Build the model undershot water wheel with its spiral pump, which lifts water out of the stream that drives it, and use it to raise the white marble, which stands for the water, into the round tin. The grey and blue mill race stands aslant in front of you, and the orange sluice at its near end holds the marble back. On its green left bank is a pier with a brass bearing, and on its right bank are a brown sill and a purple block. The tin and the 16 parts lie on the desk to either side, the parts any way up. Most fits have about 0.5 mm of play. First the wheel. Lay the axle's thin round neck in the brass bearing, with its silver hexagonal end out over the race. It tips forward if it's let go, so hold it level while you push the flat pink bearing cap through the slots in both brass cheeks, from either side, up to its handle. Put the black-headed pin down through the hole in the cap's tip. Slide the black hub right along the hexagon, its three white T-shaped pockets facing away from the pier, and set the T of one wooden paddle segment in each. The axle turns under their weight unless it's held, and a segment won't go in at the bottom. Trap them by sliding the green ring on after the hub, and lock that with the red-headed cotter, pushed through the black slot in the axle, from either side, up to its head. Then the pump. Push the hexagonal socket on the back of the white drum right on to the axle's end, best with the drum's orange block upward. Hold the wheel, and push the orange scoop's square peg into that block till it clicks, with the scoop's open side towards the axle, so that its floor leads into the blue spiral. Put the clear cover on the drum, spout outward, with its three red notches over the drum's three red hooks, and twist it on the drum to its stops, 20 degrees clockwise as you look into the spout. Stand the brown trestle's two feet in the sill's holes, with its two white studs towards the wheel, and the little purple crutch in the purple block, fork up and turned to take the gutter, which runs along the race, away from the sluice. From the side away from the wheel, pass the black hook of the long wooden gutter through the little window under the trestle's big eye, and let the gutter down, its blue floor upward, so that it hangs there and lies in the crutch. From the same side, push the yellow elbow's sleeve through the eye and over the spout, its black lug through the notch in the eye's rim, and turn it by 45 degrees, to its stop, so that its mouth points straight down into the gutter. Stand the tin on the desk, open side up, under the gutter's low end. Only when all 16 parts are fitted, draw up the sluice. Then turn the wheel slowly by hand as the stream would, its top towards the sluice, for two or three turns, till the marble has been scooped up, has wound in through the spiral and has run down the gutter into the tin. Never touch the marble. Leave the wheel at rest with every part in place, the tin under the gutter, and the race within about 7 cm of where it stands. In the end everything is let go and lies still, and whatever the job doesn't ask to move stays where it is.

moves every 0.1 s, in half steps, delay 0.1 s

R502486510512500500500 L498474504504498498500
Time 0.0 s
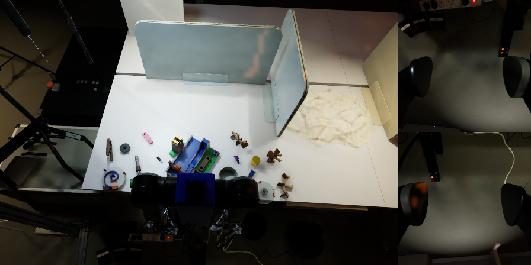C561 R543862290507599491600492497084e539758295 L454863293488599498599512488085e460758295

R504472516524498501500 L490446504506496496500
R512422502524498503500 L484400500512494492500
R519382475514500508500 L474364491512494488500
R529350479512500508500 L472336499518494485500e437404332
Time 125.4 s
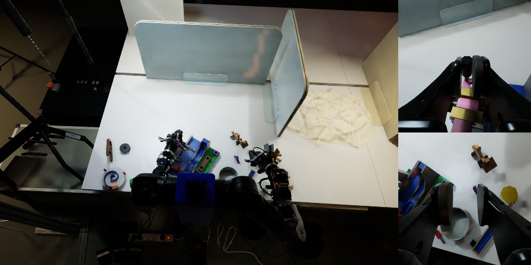C561 R568760366474557578594533507028e586732274 L479776404528520594594515468012e448757306

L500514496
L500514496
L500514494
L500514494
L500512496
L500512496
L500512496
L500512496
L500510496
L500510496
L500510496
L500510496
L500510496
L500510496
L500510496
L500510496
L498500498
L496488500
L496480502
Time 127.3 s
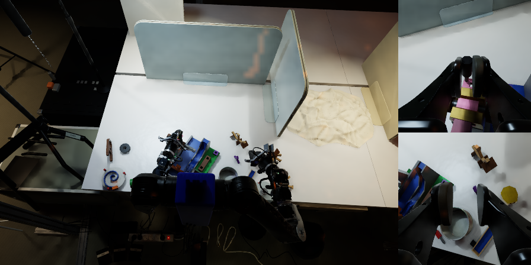C561 R568760366474557578594533507028e586732274 L480776404528521594594515468012e448757306

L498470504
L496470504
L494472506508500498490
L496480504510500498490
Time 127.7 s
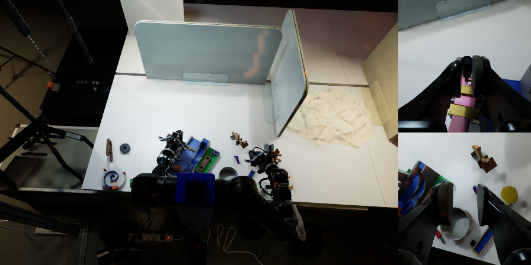C561 R568760366474557578594533507028e586732274 L480776403529527592593514467012e448757306

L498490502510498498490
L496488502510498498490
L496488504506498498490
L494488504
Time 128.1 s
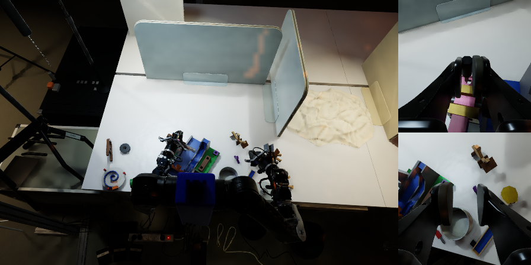C561 R568760366474557578594533507028e586732274 L480776403529524592593514467012e448757306

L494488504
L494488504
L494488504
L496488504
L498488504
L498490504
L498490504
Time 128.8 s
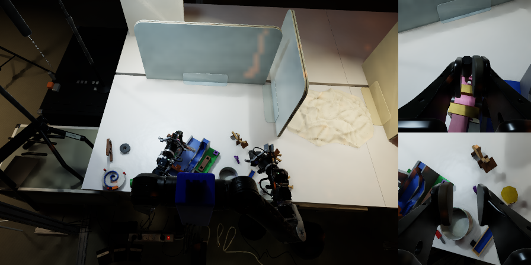C561 R568760366474557578594533507028e586732274 L480776403529524593594514467012e448757305

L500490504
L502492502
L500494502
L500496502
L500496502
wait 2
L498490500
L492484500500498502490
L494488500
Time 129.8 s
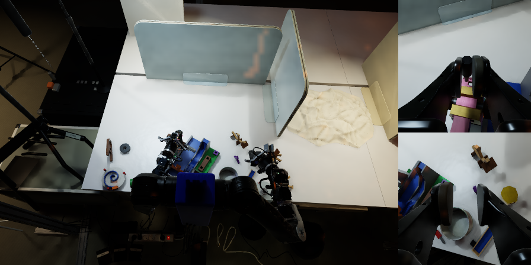C561 R568760366474557578594533507028e586732274 L479773403528523593594514468012e448757305

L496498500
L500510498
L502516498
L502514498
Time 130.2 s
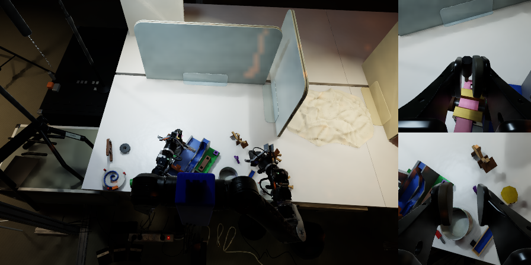C561 R568760366474557578594533507028e586732274 L479773404528523593594515469012e447757305

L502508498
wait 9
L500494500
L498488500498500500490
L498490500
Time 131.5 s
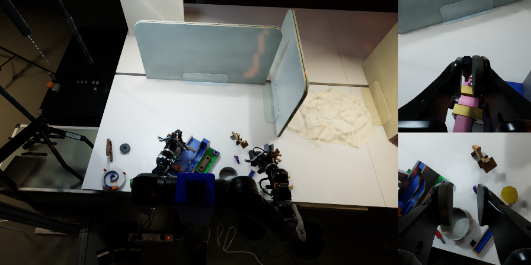C561 R568760366474557578594533507028e586732274 L479774403527524593594515468012e447757305

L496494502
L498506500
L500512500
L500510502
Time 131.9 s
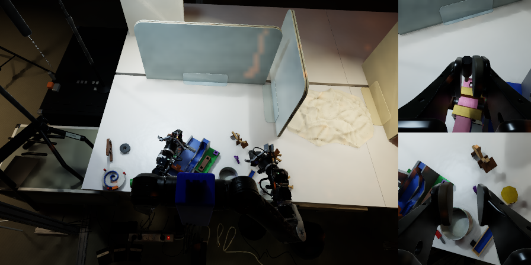C561 R568760366474557578594533507028e586732274 L479774403528524593594515468012e447757305

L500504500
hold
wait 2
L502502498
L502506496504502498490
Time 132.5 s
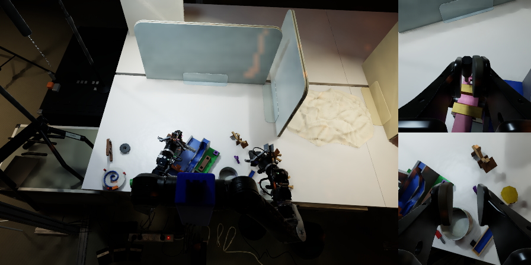C561 R568760366474557578594533507028e586732274 L479775403527524593594515469012e448757305

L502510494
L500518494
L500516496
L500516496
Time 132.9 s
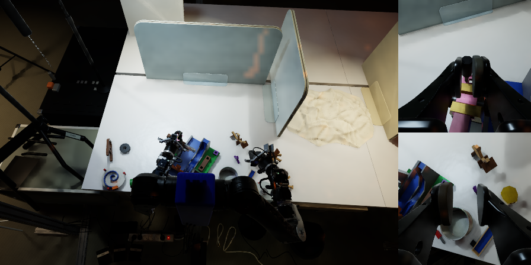C561 R568760366474557578594533507028e586732274 L479776403528521594594514468012e448757305

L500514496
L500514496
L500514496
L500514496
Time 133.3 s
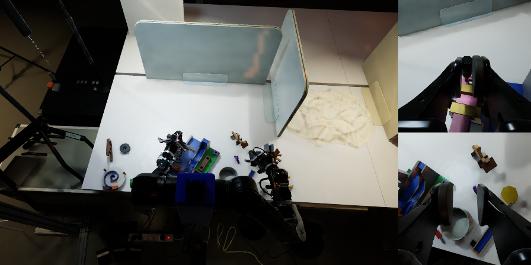C561 R568760366474557578594533507028e586732274 L479776403528519594594514469012e448757305

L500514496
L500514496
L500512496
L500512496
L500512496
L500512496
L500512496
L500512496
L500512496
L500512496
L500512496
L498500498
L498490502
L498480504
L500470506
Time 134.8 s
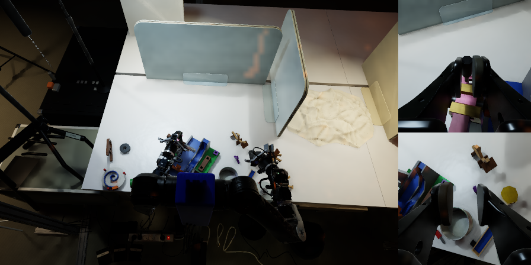C561 R568760366474557578594533507028e586732274 L480776403528523593594514468012e448757305

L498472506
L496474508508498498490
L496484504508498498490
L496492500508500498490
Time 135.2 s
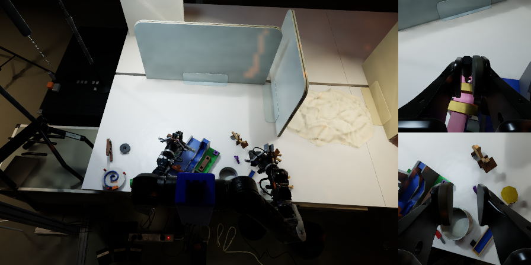C561 R568760366474557578594533507028e586732274 L480776402528526592594514467012e448757305

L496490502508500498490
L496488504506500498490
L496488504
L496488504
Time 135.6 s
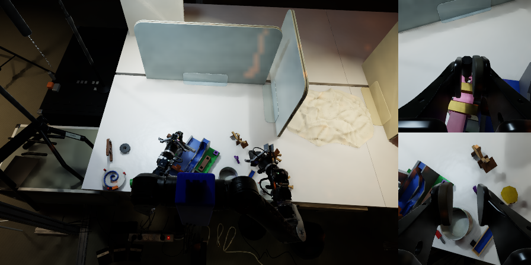C561 R568760366474557578594533507028e586732274 L480776402529524593594514468012e448757305

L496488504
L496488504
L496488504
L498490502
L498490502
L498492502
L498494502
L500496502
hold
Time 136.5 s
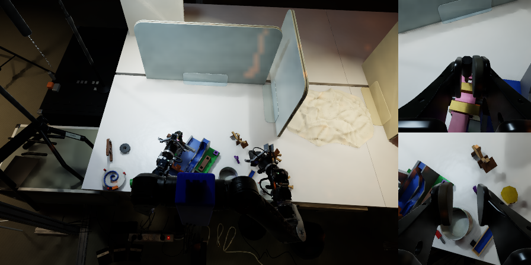C561 R568760366474557578594533507028e586732274 L479775402528523593594514468012e447757304

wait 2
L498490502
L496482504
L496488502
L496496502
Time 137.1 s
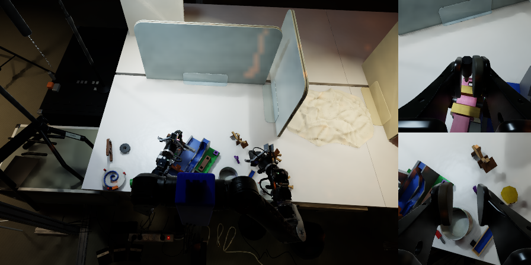C561 R568760366474557578594533507028e586732274 L479773403529522593594514468012e447757304

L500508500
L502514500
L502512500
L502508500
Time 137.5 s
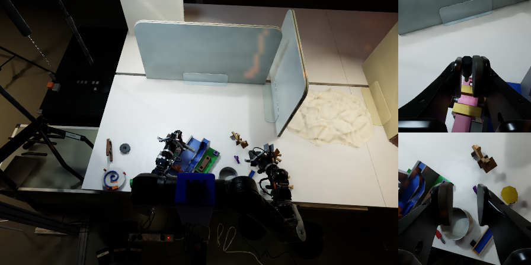C561 R568760366474557578594533507028e586732274 L479774403528523593594514468012e447757305

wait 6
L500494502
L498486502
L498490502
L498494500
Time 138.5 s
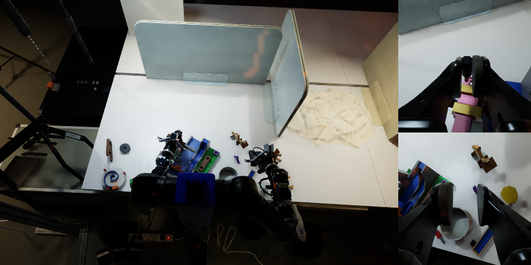C561 R568760366474557578594533507028e586732274 L479774403528523593594514468012e447757305

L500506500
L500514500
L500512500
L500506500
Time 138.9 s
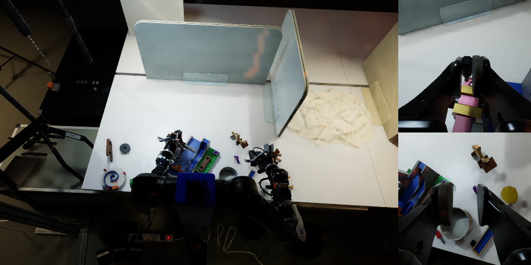C561 R568760366474557578594533507028e586732274 L479775403528523593594514468012e447757305

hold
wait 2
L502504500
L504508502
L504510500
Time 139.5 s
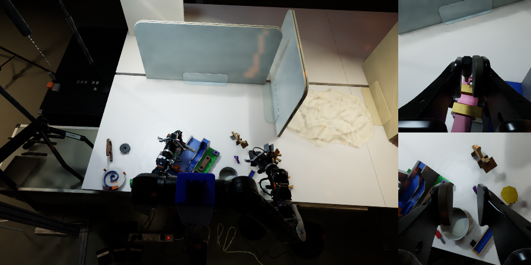C561 R568760366474557578594533507028e586732274 L479775403528523593594514468012e447757305

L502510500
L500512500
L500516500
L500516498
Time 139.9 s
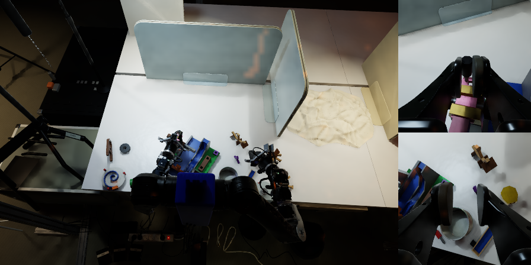C561 R568760366474557578594533507028e586732274 L480776404529520594594514468012e448757305

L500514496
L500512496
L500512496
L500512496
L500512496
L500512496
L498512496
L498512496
